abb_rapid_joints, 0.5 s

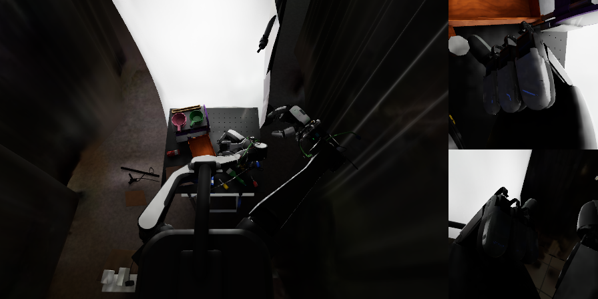R joints -81 -45 86 7 92 21, 425 -290 241, -12 99 -5, -94 -13 -33, 60, tips 35 112 72, 37 29 79, 23 74 6, 39 72 -7, 54 70 -19. L joints 18 -146 125 65 92 23, 386 -59 53, -32 40 -86, 94 22 -25, 28, tips 34 -102 75, 36 -46 77, 19 -74 13, 34 -73 -1, 48 -73 -14. Camera -162 -47 1163, 46 -2 -89, -7 -100 -1
T_ROB_R: MoveAbsJ [-80.6,-45.0,86.3,6.9,92.4,20.6], vmax, fine, tool0;
T_ROB_R: g_MoveTo 59.5;
T_ROB_R: Set_thumb [34.8,112.4,71.9];
T_ROB_R: Set_index [36.7,29.3,78.6];
T_ROB_R: Set_middle [23.0,74.3,5.8];
T_ROB_R: Set_ring [38.8,72.4,-6.8];
T_ROB_R: Set_little [54.2,70.5,-19.3];
T_ROB_L: MoveAbsJ [18.1,-145.8,124.7,64.7,91.7,23.4], vmax, fine, tool0;
T_ROB_L: g_MoveTo 28.3;
T_ROB_L: Set_thumb [33.9,-101.6,75.4];
T_ROB_L: Set_index [35.6,-46.3,76.5];
T_ROB_L: Set_middle [19.3,-73.7,13.5];
T_ROB_L: Set_ring [34.1,-73.3,-0.6];
T_ROB_L: Set_little [48.4,-72.9,-14.3];

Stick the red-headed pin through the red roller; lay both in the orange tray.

T_ROB_R: MoveAbsJ [-64.2,-36.2,78.2,-31.7,85.5,-1.0], vmax, fine, tool0;
T_ROB_R: g_MoveTo 38.9;
T_ROB_R: Set_thumb [35.7,106.3,71.3];
T_ROB_R: Set_index [37.3,35.1,77.6];
T_ROB_L: MoveAbsJ [14.2,-110.6,67.9,67.8,92.1,13.7], vmax, fine, tool0;
T_ROB_L: g_MoveTo 39.1;
T_ROB_L: Set_thumb [33.6,-103.6,75.8];
T_ROB_L: Set_index [35.6,-45.2,76.9];
